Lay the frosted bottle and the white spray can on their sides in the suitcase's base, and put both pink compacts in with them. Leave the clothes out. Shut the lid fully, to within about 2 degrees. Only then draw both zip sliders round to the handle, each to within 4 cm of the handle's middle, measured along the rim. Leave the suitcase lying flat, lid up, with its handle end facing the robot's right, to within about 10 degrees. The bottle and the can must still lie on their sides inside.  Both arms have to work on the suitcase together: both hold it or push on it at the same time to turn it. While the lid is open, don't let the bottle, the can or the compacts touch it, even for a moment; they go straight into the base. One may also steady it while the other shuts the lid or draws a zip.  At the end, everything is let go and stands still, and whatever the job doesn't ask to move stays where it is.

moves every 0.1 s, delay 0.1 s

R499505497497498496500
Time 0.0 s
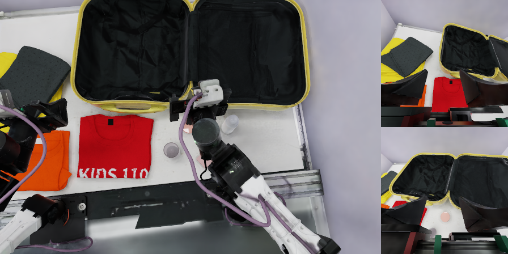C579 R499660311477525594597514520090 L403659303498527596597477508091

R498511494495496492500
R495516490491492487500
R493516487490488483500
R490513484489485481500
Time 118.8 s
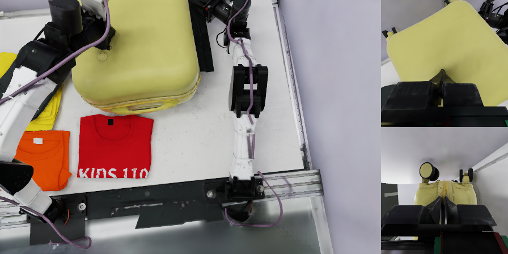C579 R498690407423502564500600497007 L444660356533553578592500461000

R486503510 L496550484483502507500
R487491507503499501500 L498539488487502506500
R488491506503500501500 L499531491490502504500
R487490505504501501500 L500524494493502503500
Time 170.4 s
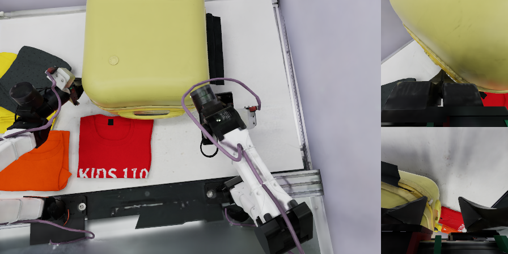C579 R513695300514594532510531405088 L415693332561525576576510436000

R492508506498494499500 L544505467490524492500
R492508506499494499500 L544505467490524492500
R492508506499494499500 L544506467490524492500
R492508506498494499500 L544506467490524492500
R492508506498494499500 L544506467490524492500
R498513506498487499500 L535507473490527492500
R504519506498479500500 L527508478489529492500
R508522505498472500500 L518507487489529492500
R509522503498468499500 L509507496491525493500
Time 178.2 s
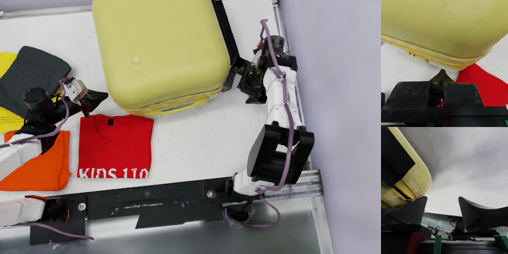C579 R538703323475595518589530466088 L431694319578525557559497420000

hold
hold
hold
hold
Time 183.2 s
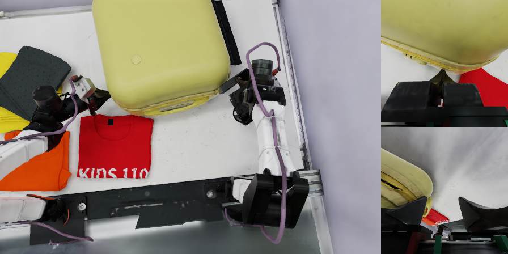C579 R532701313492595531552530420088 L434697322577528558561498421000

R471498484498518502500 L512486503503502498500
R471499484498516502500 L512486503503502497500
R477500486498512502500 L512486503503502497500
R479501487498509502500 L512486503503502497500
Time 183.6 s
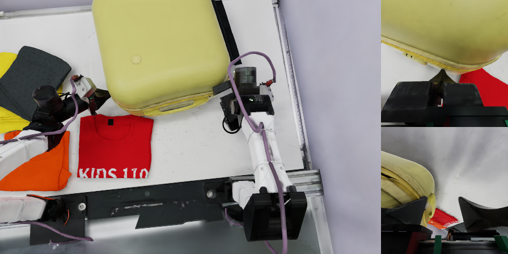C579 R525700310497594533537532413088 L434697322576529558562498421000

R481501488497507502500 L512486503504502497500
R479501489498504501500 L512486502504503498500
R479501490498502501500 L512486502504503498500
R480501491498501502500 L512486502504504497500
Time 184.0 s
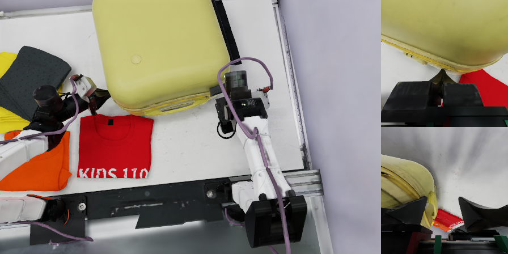C579 R523700309501595532529531409088 L434697322575529559562497422000

R480501492 L512486501504504497500
R480501492499500503500 L512486501505504497500
R480500493 L512486501505504497500
R484500494 L512486501505504497500
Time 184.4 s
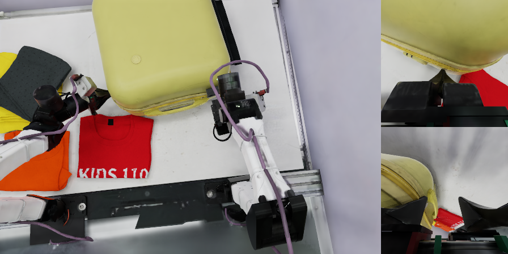C579 R519700307501595532525530408088 L434698322575529559563497422000

R487500495 L512486501505504497500
R490500496 L512486501505504497500
R490500496 L512486501505504497500
R490500496500497501500 L512486501505504497500
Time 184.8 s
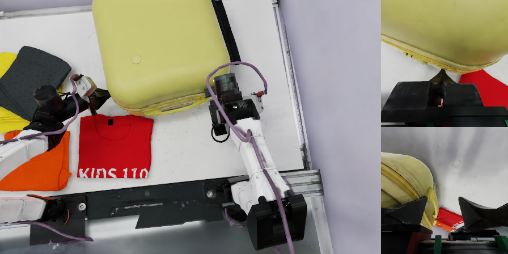C579 R518700307501595531524530408088 L434698322575529559563497422000

R490500496500497501500 L512486501505504497500
R492500496500497501500 L512486501505504497500
R494500497 L512486501505504497500
R497500498 L512486501505504497500
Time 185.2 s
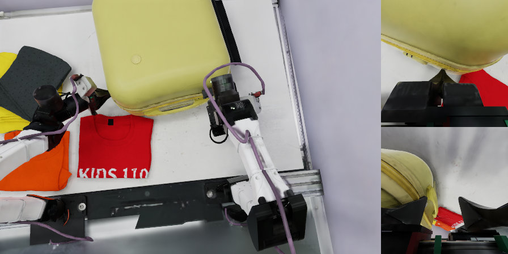C579 R516700307501595532525531408088 L434698322575529559563497422000

R498500498 L512486501505504497500
L512486501505504497500
L512486501505504497500
L512486501505504497500
L512486501505504497500
R496500499499502500500 L512486501505504497500
R493500499499504500500 L512486501505504497500
R486500498499504500500 L512486501505504497500
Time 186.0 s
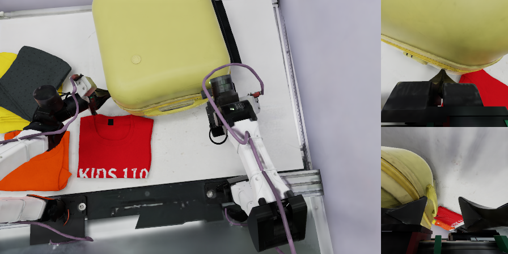C579 R515700306500595532525531408088 L434698322575529559563497422000

R483500498499504499500 L512486501505504497500
R481500498500502499500 L512486501505504497500
R482500498 L512486501505504497500
R486500500499501499500 L512486501505504497500
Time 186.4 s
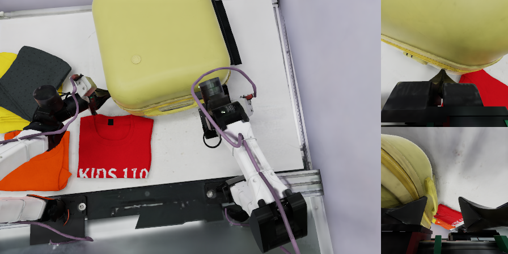C579 R509700305499595532525532408088 L434698322575529559563497422000

R488500501 L512486501505504497500
R490500502499501498500 L512486501505504497500
R493497507501502498500 L512486501505504497500
R498496510502504497500 L512486501505504497500
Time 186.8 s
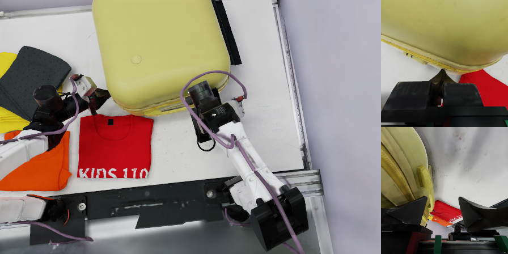C579 R503701301495596529530529409088 L434698322575529559563497422000

R503496512503506496500 L512486501505504497500
R503496511503506496500 L512486501505504497500
R503496511503506496500 L512486501505504497500
R504496512503506496500 L512486501505504497500
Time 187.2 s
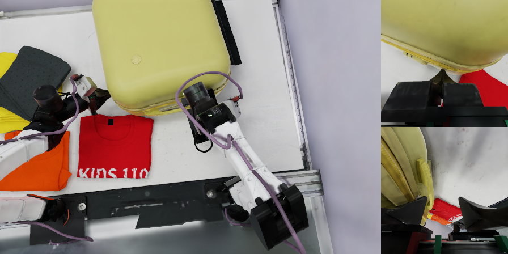C579 R500701300494596529531529410088 L434698322575529559563497422000

R506496513503506496500 L512486501505504497500
R508497514503507495500 L512486501505504497500
R509497514503507495500 L512486501505504497500
R509497514503507495500 L512486501505504497500
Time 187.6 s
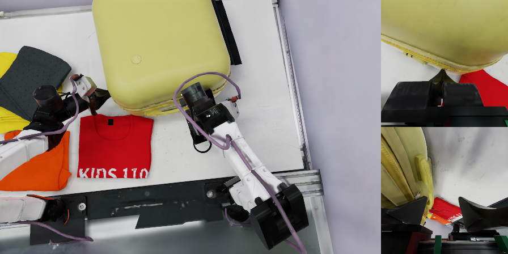C579 R499701300493596528532529410088 L434698322575529559563497422000

R510496514503507495500 L512486501505504497500
R510497512503506495500 L512486501505504497500
R509497512504505496500 L512486501505504497500
R507497511504504497500 L512486501505504497500
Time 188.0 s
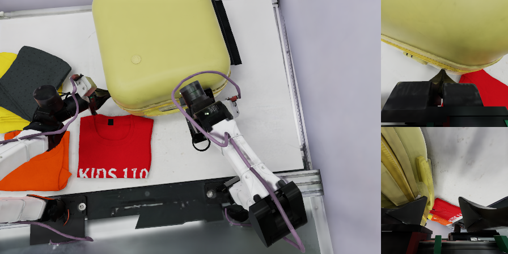C579 R499701301496596527530527409088 L434698322575529559563497422000

R505497510504503498500 L512486501505504497500
R503497509504502499500 L512486501505504497500
R501497509504502500500 L512486501505504497500
R500497508504502501500 L512486502505504497500
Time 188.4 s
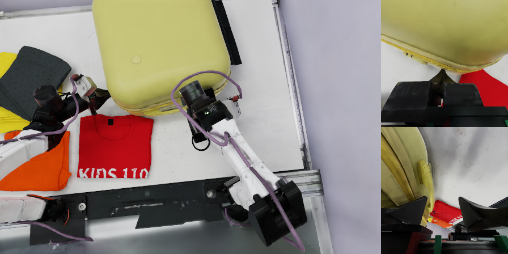C579 R501701301499596528530527408088 L434698322575529559563497422000

R499497508503501501500 L512486501505504497500
R499497508503501501500 L512486501505504497500
R499497507503501501500 L512486501505504497500
R499497507503501501500 L512486501505504497500
R499497507503501501500 L512486501505504497500
R499497507503501501500 L512486501505504497500
R498497507503501501500 L512486501505504497500
R498497506503501501500 L512486501505504497500
R498497506503501501500 L512486501505504497500
R498497506503501501500 L512486501505504497500
R498497506503501501500 L512486501505504497500
R498497506503501501500 L512486501505504497500
R498497506 L512486501505504497500
R498497506 L512486501505504497500
R498497508 L512486501505504497500
R497496510 L512486501505504497500
R497496512 L512486501505504497500
R496495513 L512486501505504497500
R494495513503500501500 L512486501505504497500
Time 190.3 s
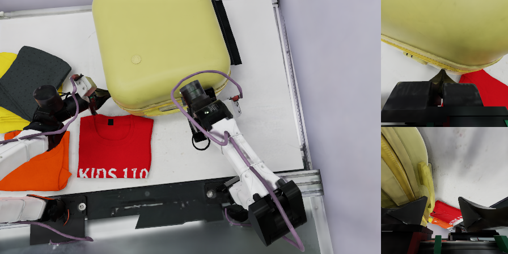C579 R501701301500596528529527408087 L434698322575529559563497422000

R493496513504500502500 L512486501505504497500
R490496512504500502500 L512486501505504497500
R486496512505500502500 L512486501505504497500
R483496511505499502500 L512486501505504497500
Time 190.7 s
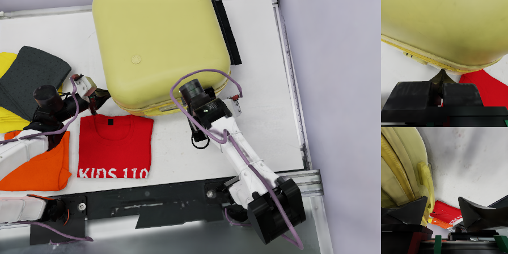C579 R501701301501596526529525408087 L434698322575529559563497422000

R480496511505499503500 L512486501505504497500
R477496510505498504500 L512486501505504497500
R474496510505497505500 L512486501505504497500
R474496510505497506500 L512486501505504497500
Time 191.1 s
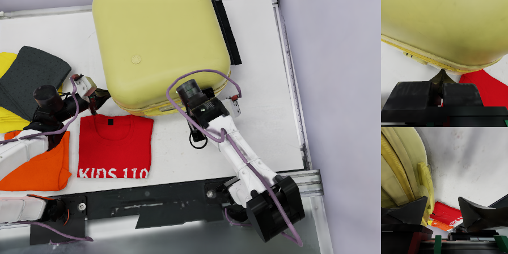C579 R501701301504596526529524407087 L434698322575529559563497422000

R474495510505496506500 L512486501505504497500
R473495510505496507500 L512486501505504497500
R474495510505495507500 L512486501505504497500
R474495510505495508500 L512486501505504497500
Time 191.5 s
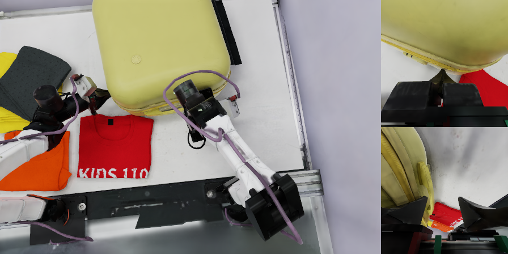C579 R501701301506596526528523407087 L434698322575529559563497422000

R476495507505495508500 L512486501505504497500
R477496505505496508500 L512486501505504497500
R477496504505496508500 L512486501505504497500
R477496504505495508500 L512486501505504497500
R477496504505495508500 L512486501505504497500
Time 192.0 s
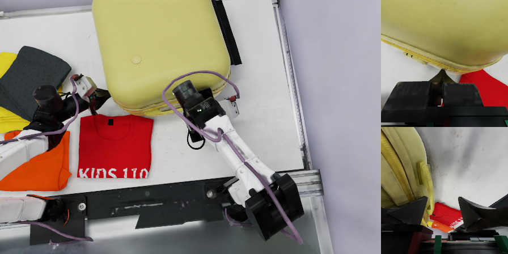C579 R501701301506596526528524407087 L434698322575529559563497422000

R477496504505495508500 L512486501505504497500
R478496504505495508500 L512486501505504497500
R478496504505495508500 L512486501505504497500
R478496504505495508500 L512486501505504497500
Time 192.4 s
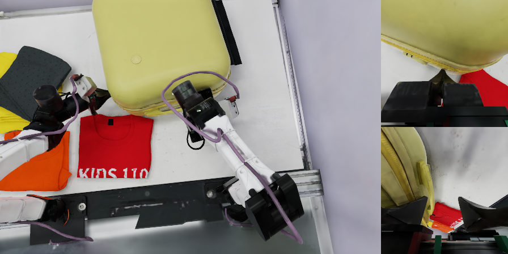C579 R500701301507596527528524407087 L434698322575529559563497422000

R478496504505495508500 L512486501505504497500
R478496504505495508500 L512486501505504497500
R478496504505494508500 L512486501505504497500
R478496504505494508500 L512486501505504497500
R478496504505494508500 L512486501505504497500
R478496504505494508500 L512486501505504497500
R478496504505494508500 L512486501505504497500
R500500500500500500500 L512486501505504497500
L512486501505504497500
L512486501505504497500
R498500499 L512486501505504497500
R498500499 L512486501505504497500
R498500499 L512486501505504497500
R498500499 L512486501505504497500
R498500499 L512486501505504497500
R498500499 L512486501505504497500
R505497487502496497500 L508486500505504497500
R511493474504492494500 L505486499504505497500
R513486472508486491500 L502486500504504497500
R513483469509481489500 L499486501505504497500
R512490466506477487472 L501486504505503497500
R514500462502474483471 L502486507505502498500
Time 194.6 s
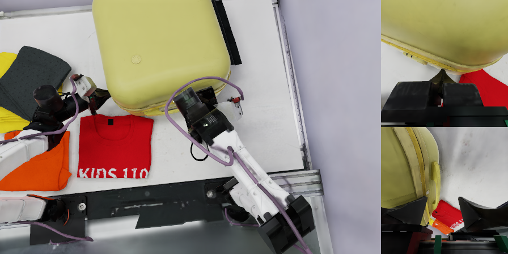C579 R502691303506588546532542415084 L434697322576529559562497422000

R523514459498472479460 L506486506505500498500
R529523461496470476469 L510486504505498498500
R539527469497470474460 L518486499505497498500
R543528475497468474462 L525485494505496498500
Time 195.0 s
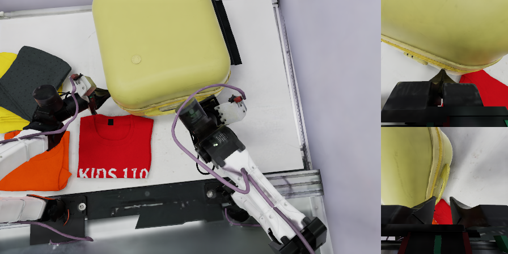C579 R504684302505578562549553430032 L434697323575529560563497423000

R548527482498468474474 L533485487505496497500
R545527484498466474492 L536484482505496497500
R537529485497464476500 L536484479505496496500
R530531486496462477500 L533483480505495496500
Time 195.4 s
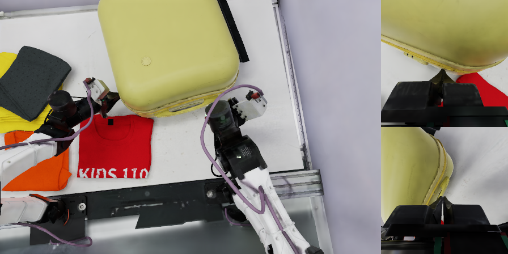C579 R521682306511566574566551445000 L443698320571531563566499425000

R524532489496460479500 L532484481505495495500
R519532492497459480500 L531484483504495495500
R512531496498458482500 L532484484504496495500
R506530500499457483500 L533484484504497495500
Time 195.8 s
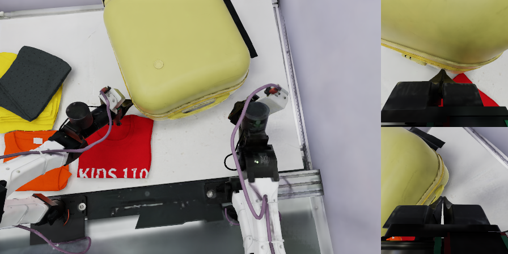C579 R539681309513557581582540459000 L453698314569531566569501428000

R491529496496461489500 L524484489503498494500
R486527498497462491500 L523484492503498494500
R482529497496463493500 L521484496503498494500
R484529496497465494500 L522483498504498494500
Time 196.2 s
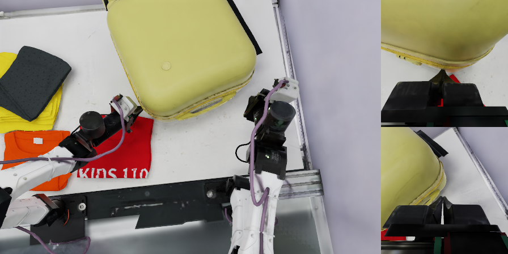C579 R547680314506550587593528477000 L460698309568531566570501428000

R484528495499467494500 L522483500504498494500
R477525495500466495500 L519481503504498494500
R473526494499467496500 L516480505505498493500
R471527491497471498500 L513479507505498493500
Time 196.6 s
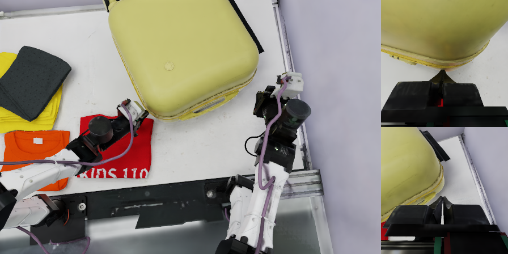C579 R553680318498544590598518493000 L465699306568533566570501428000

R469526490499469497500 L510479508505498493500
R468524490502467496500 L508479509505498493500
R468525490503465495500 L507478510505498493500
R467527489503464495500 L507479510505498493500
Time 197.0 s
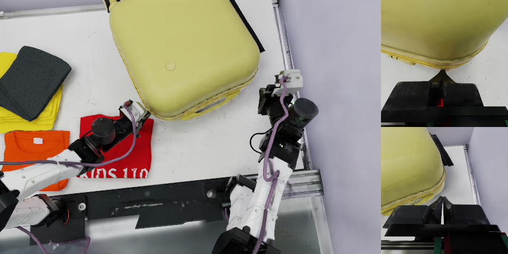C579 R554679320490539592599508508000 L466699305567533566570501428000

R464526489502466496500 L507478510505498493500
R463525488501469498500 L506479510505498494500
R462525486498474501500 L505479510506498494500
R463526483495479504500 L505479510506498494500
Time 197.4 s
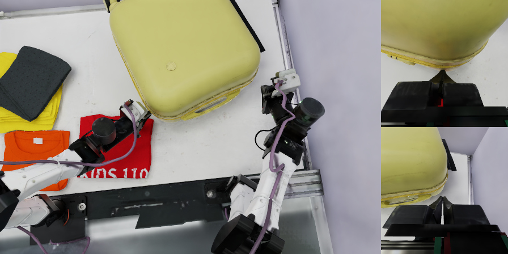C579 R554679322478533592597495524000 L467699305568533566570500428000

R465527482493482506500 L504479510506498494500
R466528481492484508500 L504479510506498494500
R466528481491484508500 L504479509506498494500
R468526482491486509500 L504479509506499494500
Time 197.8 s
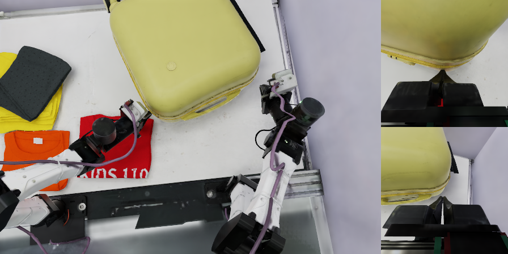C579 R553680322474532591595492530000 L467699305568533566570500428000

R472520485492488509500 L504480509506499494500
R478515487493491508500 L504479509506499494500
R483511490494494507500 L504479510506498494500
R487507493496496505500 L504479510506498494500
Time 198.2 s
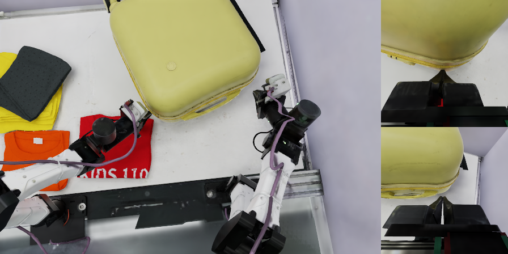C579 R548684319466535587593496537000 L467699305568533566570500428000

R492505495497498504500 L504479510506498495500
R496502497498499503500 L504479509506498494500
L504479509506499494500
L504479509506499494500
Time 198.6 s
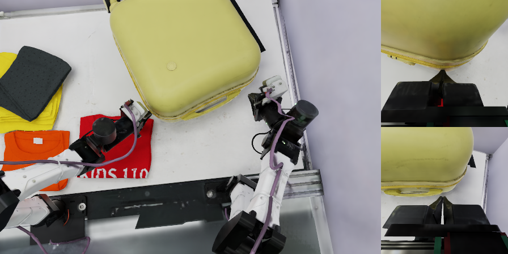C579 R545686318461536585591501541000 L467699305568533566570500428000

R502498501 L504479509506499495500
R503497502 L503480509506498495500
R503497502 L503480509506499495500
R503498502 L504480509506499495500
R502497502 L504480509506499495500
R501498502 L504480509506499495500
R502497502 L504480509506499495500
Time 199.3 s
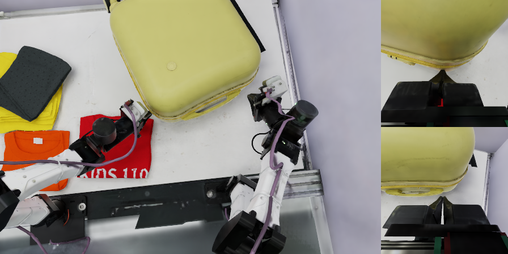C579 R545686317461536585591502541000 L467699305568533566570500428000

R502498502 L504480509506499495500
R500500500500500500500 L500500500500500500500
R500500500
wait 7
R497500502501503499500 L497499497
R494501504502506499500 L493499493
R483504504502507498500 L484499486498501498500
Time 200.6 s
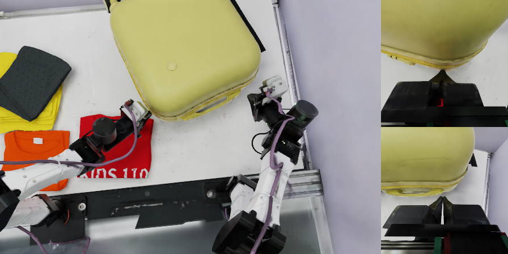C579 R545686318462536585591503540000 L467699305568532566570500428000

R472509501502507499500 L475499480496502496500
R471510501502506499500 L463500486491501492500
R477509503502506499500 L454512492483501491500
R488506507501506499500 L450529504476500493500
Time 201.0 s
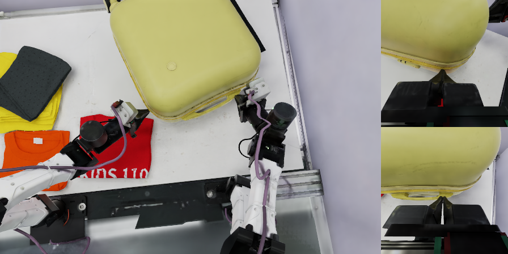C579 R534689317461536585591501541000 L464689306571520567569495428000

R495504509501505500500 L453540507471501493500
R500503508501505500500 L466542498472503495500
R501504506500504500500 L473541501471503494500
R500503505500503499500 L477537506471503492500
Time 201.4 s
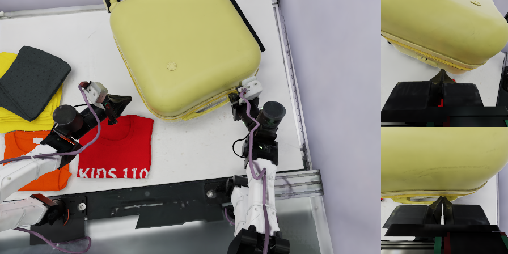C579 R530689319462536585592502540000 L451687315571517569571477433000

R500502504 L480533507473503493500
R500502503 L476533511472501492500
R499500501501503499500 L477533511471502490500
R499499501501503499500 L481534507471502491500
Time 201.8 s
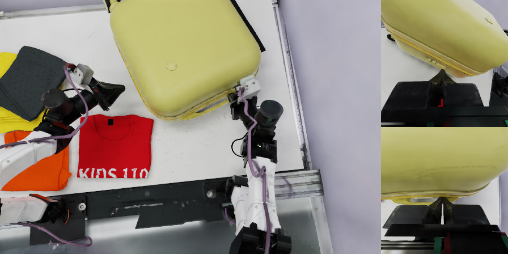C579 R529691319462537585592502540000 L445686325573515567567461437000

R497499499501503499500 L478534510470502490500
R495499498502503499500 L480533510470502489500
R495499497502503500500 L482533508471502490500
R494502495 L479534511469501489500
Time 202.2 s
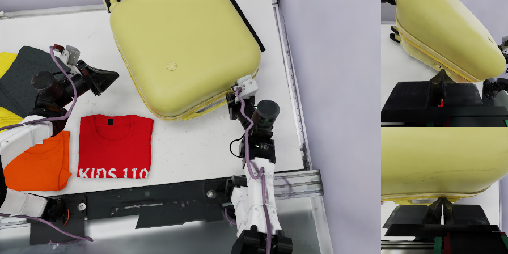C579 R528690319463537585592502540000 L440684335574512566561446442000

R493501495 L479534511468502487500
R492502495 L482533509469502488500
R488502494 L480535512468502487500
R485503492 L480534512467502486500
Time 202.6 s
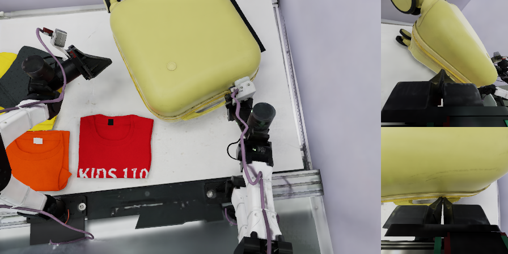C579 R527690319467537587593499536000 L434683346575509565553432449000

R484503492500498502500 L482533511468502487500
R483503492499496503500 L480534513467501486500
R483503493499496503500 L480534515466501485500
R484503493499496503500 L484534513467502486500
